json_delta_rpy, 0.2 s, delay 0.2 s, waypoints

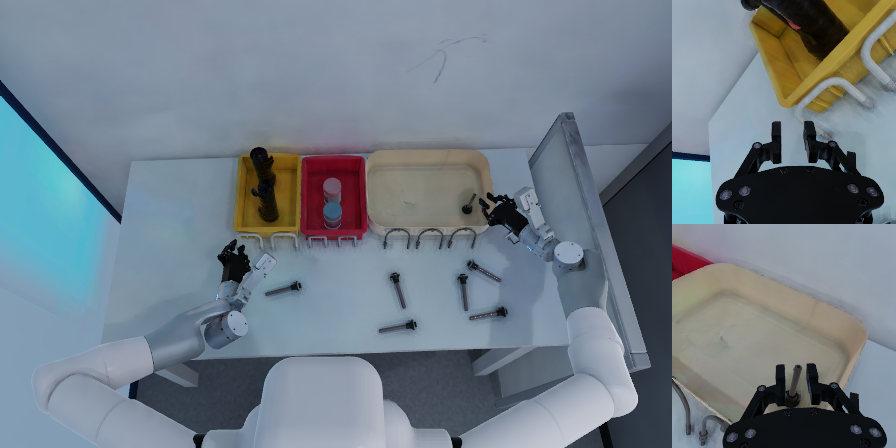R 618 -399 140, 79 52 -32, 58 -81 12, 19. L 494 247 103, 93 5 -37, -25 -64 -73, 20. Camera 10 -15 1262, 43 1 -90, 1 -100 0

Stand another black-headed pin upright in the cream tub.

{"right": {"position": {"x": -22.4, "y": 10.0, "z": -4.7}, "rotation": {"roll": -12.2, "pitch": -1.1, "yaw": 10.9}, "grip": 0.29}, "left": {"position": {"x": -5.4, "y": -1.1, "z": -7.3}, "rotation": {"roll": 6.9, "pitch": 3.6, "yaw": -11.0}, "grip": 0.29}}
